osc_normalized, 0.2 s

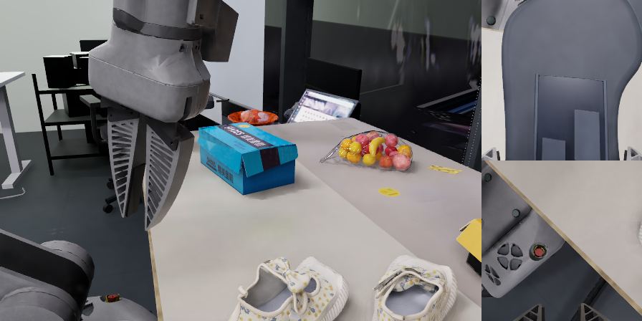R 326 -339 176, -17 12 -98, 76 -61 -21, 23. L 354 385 135, -14 -5 -99, -30 96 0, 84. Camera 372 -697 358, 14 93 -35, 99 -15 0

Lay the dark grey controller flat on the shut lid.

[0.000, 0.000, 0.000, 0.000, 0.000, 0.000, 0.60, 0.034, -0.048, 0.010, 0.001, -0.002, 0.102, -0.22]
